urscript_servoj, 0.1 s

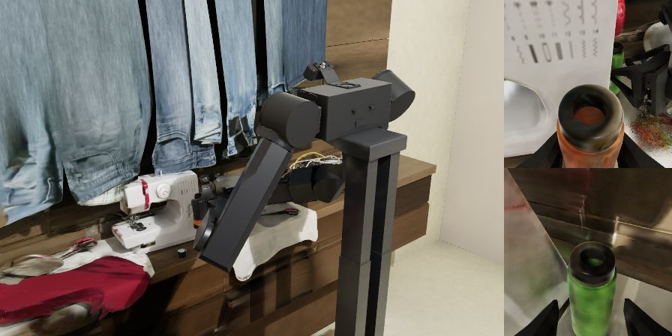R joints -29 -7 42 -48 -17 -9 5, 571 90 80, 84 43 -33, 45 -89 0, 52. L joints 4 -36 -38 103 33 24 -14, 430 192 144, 91 -24 -35, -26 -97 0, 39. Camera -986 1161 906, 72 -61 -34, -64 -76 0
servoj([-0.5113, -0.1179, 0.7322, -0.8406, -0.2962, -0.1562, 0.0807]) # right
rq_move(123) # right
servoj([0.0633, -0.6201, -0.6625, 1.8056, 0.5693, 0.4113, -0.2368]) # left
rq_move(155) # left

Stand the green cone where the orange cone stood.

servoj([-0.5699, -0.1577, 0.7260, -0.7118, -0.3050, -0.1394, 0.0359]) # right
rq_move(121) # right
rq_move(185) # left
